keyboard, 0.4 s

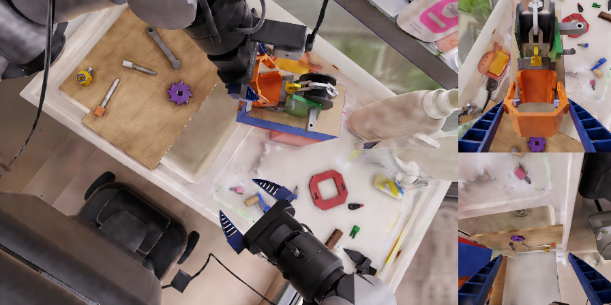R 112 565 -54, -44 75 49, -74 1 -67, 98. L 128 471 193, 55 83 -10, -17 0 -99, 86. Camera 743, 15 98 8, 99 -15 0

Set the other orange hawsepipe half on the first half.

L> d4 f4 s1 x42
